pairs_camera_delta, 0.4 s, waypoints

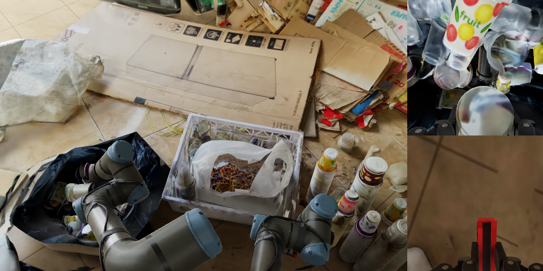R 292 394 1364, -18 64 75, -45 62 -64, 20. L -414 200 1420, -52 51 69, 2 81 -58, 52. Camera 1419, 0 -61 -79

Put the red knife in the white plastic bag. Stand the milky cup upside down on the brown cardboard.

R: position x=+1 y=-6 z=-7 rotation rx=-0.7 ry=-0.7 rz=+1.1 grip=-20 | L: position x=+0 y=+0 z=+0 grip=+1
